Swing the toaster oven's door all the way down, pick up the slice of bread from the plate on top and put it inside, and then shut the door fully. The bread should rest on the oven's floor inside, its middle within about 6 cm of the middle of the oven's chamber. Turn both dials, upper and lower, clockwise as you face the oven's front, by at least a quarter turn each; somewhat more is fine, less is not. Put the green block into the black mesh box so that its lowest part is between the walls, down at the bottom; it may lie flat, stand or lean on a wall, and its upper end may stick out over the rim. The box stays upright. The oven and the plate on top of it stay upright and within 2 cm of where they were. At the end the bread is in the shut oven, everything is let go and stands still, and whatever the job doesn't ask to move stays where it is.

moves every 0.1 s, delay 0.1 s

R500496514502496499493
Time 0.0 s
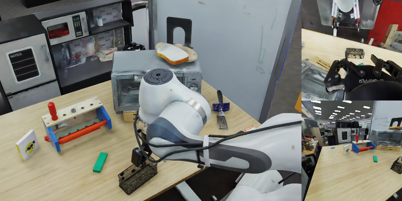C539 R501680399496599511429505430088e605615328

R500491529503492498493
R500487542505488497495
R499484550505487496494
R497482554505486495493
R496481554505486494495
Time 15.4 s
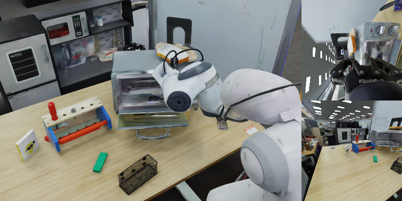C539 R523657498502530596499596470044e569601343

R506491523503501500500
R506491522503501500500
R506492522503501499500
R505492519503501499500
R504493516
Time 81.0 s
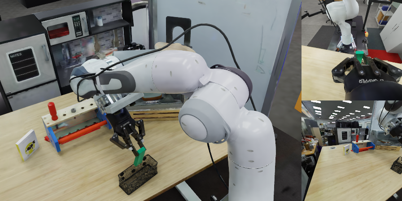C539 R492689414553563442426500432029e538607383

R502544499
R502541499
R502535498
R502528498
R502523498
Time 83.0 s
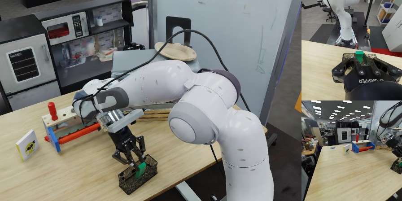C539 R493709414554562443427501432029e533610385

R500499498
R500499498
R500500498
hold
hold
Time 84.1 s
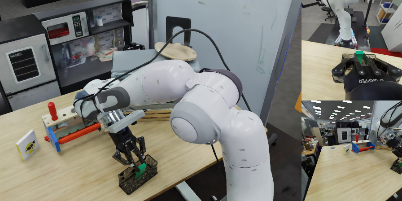C539 R493709413552563443426500432035e534610385

R500499501500500500512
hold
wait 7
R494491506
R489481511
R487465513500500499519
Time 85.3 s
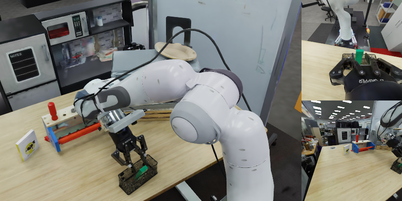C539 R492708414552564443426499432048e535610385

R488452513500500499519
R489445512500500498537
R491441510500500498528
R493457507500500497519
R496474505501501497509
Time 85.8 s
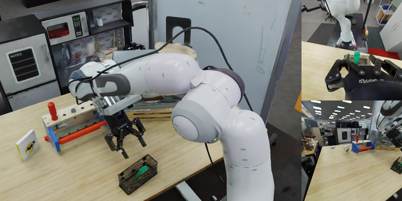C539 R488690418551564443427497432087e535609385

R497490503501501497500
R499497502501501496500
R499499501500501496500
R499499501500501496500
R499499502501501496500
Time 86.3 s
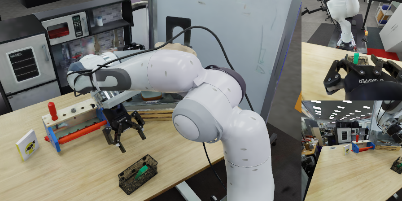C539 R488687418551564442426498432088e536609385

R498500502
R498500502
R499500502
hold
hold
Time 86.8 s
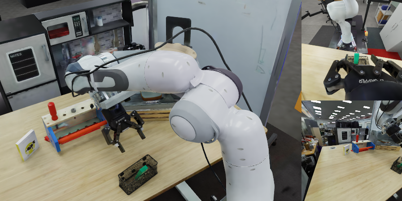C539 R488687418553563442426500433088e534610386

hold
hold
hold
hold
hold
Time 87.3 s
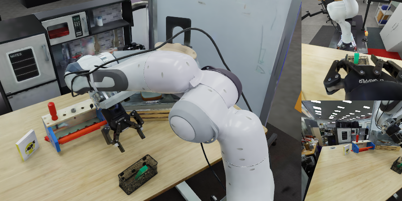C539 R488687419553563443426501433088e534610386

hold
hold
hold
hold
hold
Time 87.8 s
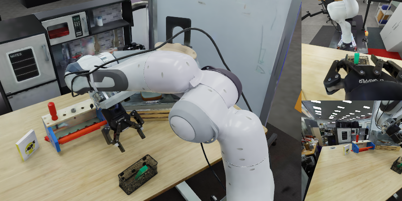C539 R488687419553563443426501433088e534610386

hold
hold
hold
hold
hold
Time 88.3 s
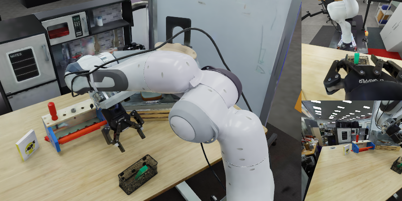C539 R488687419553563443426501433088e534610386

done
